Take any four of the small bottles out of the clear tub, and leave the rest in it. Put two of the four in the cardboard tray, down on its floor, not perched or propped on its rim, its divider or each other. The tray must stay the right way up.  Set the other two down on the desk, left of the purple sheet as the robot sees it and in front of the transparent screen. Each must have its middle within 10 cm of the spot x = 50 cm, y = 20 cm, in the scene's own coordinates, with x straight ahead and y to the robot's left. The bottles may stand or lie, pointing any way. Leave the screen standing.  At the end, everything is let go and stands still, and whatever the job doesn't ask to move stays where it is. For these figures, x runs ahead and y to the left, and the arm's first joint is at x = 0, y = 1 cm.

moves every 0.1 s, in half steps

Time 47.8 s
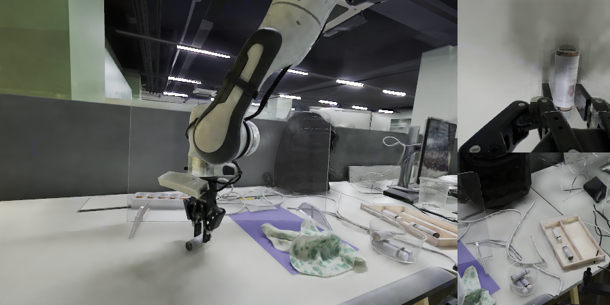C506 R483572371501600500421501561031e547422325

R494478505
R494456505
R497414503
R504378499
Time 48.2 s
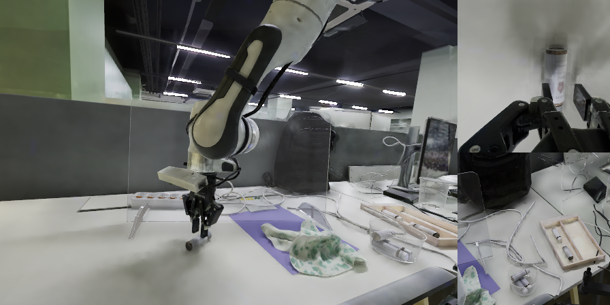C506 R481568373498600500422498562031e549420324

R543346497500502497500
R580330492500506494500
R640360488502510493500
R683398485503514495500
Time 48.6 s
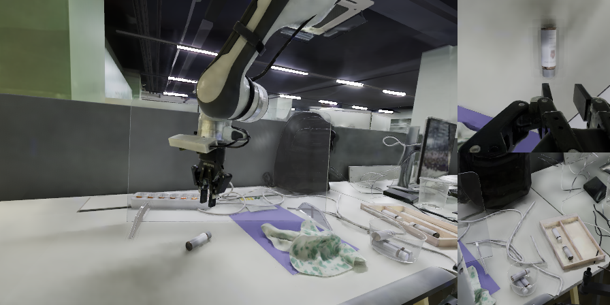C506 R489548377496600500425497566031e557408314

R710438480503518495500
R717464479503520495500
R710476483506520498500
R704480485507520499500
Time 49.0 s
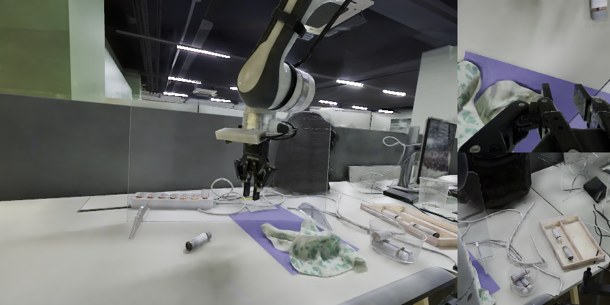C506 R519543377498600500432498574031e565400302

R699482489508520501500
R698480490508520501500
R695482493508520501500
R693484494508520501500
